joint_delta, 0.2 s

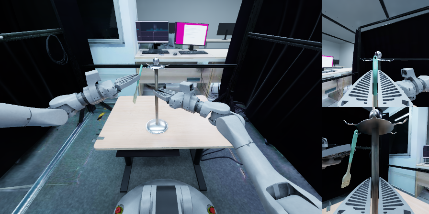R joints -55 -16 -13 -101 20 -21 35, 521 48 254, 62 79 0, 79 -62 0, 18. L joints -18 64 128 -82 -109 -48 -56, 487 143 348, 45 -86 22, -88 -47 -1, 11. Base. Camera -121 26 568, 84 0 -54, 0 -100 0

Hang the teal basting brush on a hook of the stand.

R500500500500500500500482 L549466473536455466463489 B500500500
